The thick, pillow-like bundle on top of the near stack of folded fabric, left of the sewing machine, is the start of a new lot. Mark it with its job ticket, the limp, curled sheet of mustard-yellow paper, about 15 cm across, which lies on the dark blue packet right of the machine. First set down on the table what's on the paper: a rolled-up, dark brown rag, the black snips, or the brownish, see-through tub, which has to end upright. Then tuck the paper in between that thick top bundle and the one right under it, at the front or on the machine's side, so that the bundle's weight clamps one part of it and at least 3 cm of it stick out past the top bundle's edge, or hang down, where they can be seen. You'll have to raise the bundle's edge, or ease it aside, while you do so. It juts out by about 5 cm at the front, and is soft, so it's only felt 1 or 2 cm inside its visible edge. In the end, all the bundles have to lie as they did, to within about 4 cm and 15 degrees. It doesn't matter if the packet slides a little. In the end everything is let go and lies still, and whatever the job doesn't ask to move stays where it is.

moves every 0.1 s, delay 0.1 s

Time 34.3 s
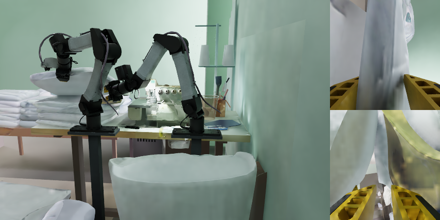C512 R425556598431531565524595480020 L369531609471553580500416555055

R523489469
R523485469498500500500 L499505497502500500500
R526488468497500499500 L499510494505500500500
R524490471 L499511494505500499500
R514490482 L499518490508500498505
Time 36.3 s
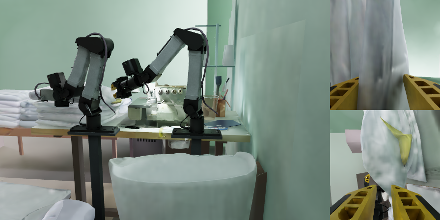C512 R436551583431536563527593476020 L369557599472516595500401517054

L498508499504499493500
L498506499503499493500
L498503499502499493500
L498502499501499493500
L498502499501499493500
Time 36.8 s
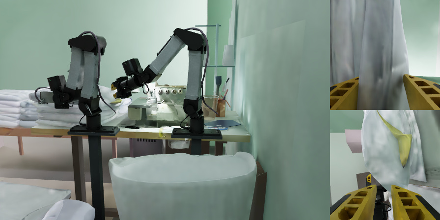C512 R436551583431536563527593476020 L369559599472514595500401514054

L498502499501499494500
L498501499501499494500
L497502500501499495500
L497502499501498496500
L496502499500498496500
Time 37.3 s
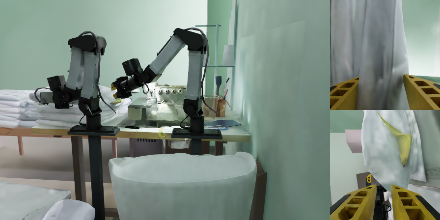C512 R436551583431536563527593476020 L369559599474513596497401513054

L496501499500498497500
L495500499500497498500
L496501499
L496501499
L497501499
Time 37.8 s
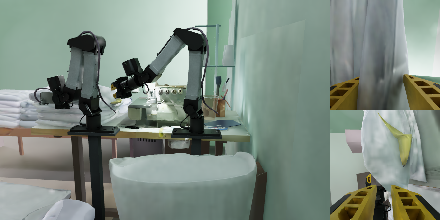C512 R436551583431536563527593476020 L369559599475513596495401512054

L495494500496498500500
L493486502494498501500
L489488501495498503500
L487495501497497505500
L487498501498498505500
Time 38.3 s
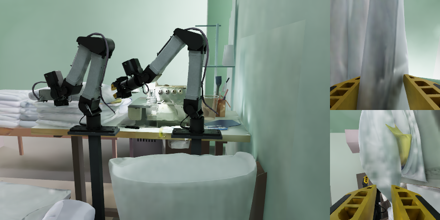C512 R436551583431536563527593476020 L368556599475518595492402516054

L489502500499498504500
L491505499500498503500
L492508498502498503500
L494509497502498502500
L498510497502499501505
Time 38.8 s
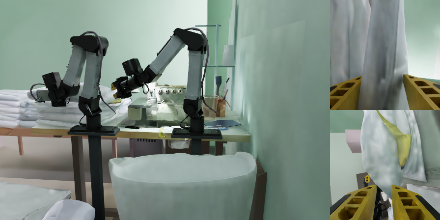C512 R436551583431536563527593476020 L364557600474516595493401515053

L501507498
L502505498
L503503498
L504502498
L504502498
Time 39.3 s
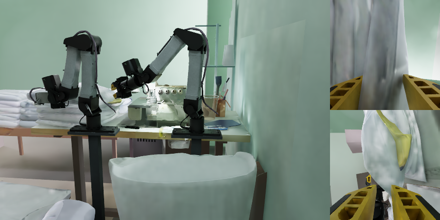C512 R436551583431536563527593476020 L363559599473514595493401513053

L504502498
L504502499
L503502499
L502501500
L502501500
L502501500
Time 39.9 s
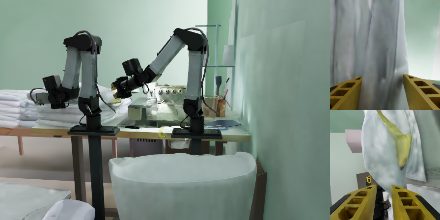C512 R436551583431536563527593476020 L364559599472514595493401513053

L502501500
L502501500
L502501501
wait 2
L501500500500500500540
L501500500500500500540
L498494500501501503523
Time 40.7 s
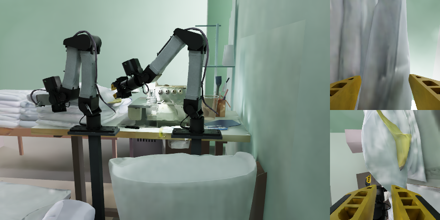C512 R436551583431536563527593476020 L364561598472516595490401514081

L496491500502501505500
L492492488502501504500
L490492479501501504500
L492491481501503504500
L494483486502505510500
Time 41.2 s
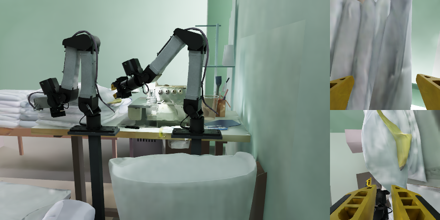C512 R436551583431536563527593476020 L363564593469519593483402514093

L492477488503506513500
L492478488502506513500
L492478490502506513500
L493477493501506514500
L493477494501505513500
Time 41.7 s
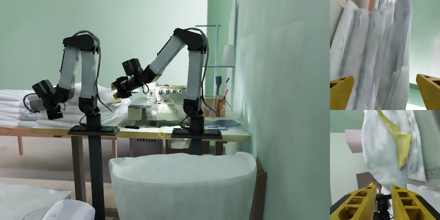C512 R436551583431536563527593476020 L361565586470518594481403513093

L493478494501505514500
L491478494501504514500
L492479494501504513500
L492480496501504512500
L493479498501504513500
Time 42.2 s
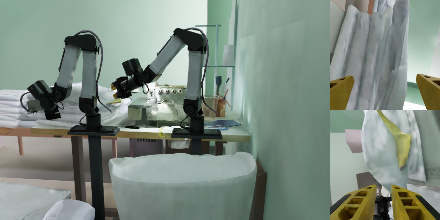C512 R436551583431536563527593476020 L360564583471518594482402513093

L494479500501504513500
L494481500501503511500
L494481501501503510500
L494482501501503510500
L495484500501503509500
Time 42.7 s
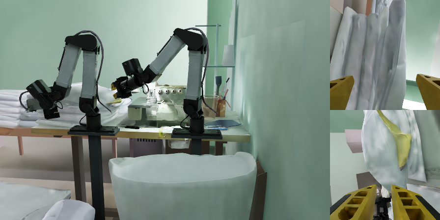C512 R436551583431536563527593476020 L359561583472516595488402513093

L497491500501502506500
L499495500500501503500
hold
hold
hold
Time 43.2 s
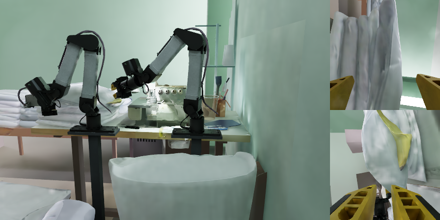C512 R436551583431536563527593476020 L359559583473514595494401512093

hold
hold
hold
hold
hold
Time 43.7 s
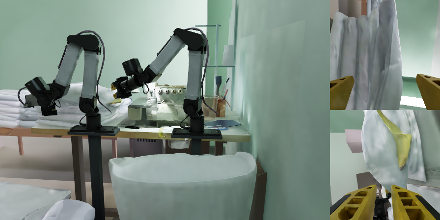C512 R436551583431536563527593476020 L359559583473514595493401512093

hold
hold
hold
hold
hold
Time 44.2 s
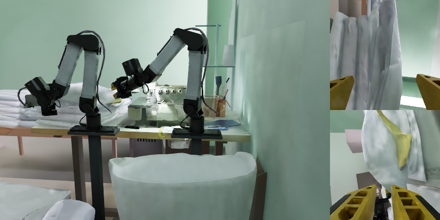C512 R436551583431536563527593476020 L359559583473514595493401512093

hold
hold
hold
hold
hold
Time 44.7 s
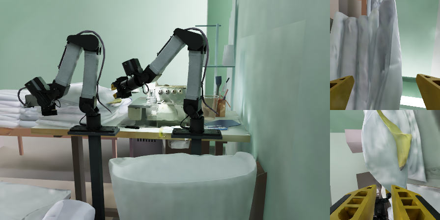C512 R436551583431536563527593476020 L359559583473514595493401512093

done
